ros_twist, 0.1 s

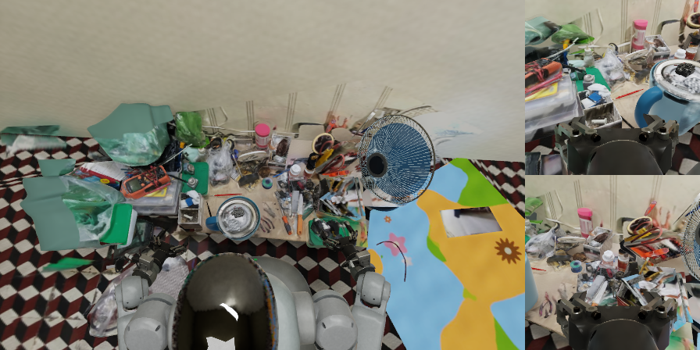R 301 -340 276, 79 20 -58, 25 -97 1, 97. L 291 294 242, 75 -25 -61, -33 -94 -2, 97. Camera 71 -43 1368, 39 -1 -92, -2 -100 1

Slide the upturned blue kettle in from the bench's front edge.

right_twist: {linear: {x: 0.000, y: 0.000, z: 0.000}, angular: {x: 0.00, y: 0.00, z: 0.00}}
right_gripper: {position: 0.097}
left_twist: {linear: {x: -0.044, y: -0.151, z: -0.172}, angular: {x: 0.07, y: 0.15, z: -0.20}}
left_gripper: {position: 0.097}
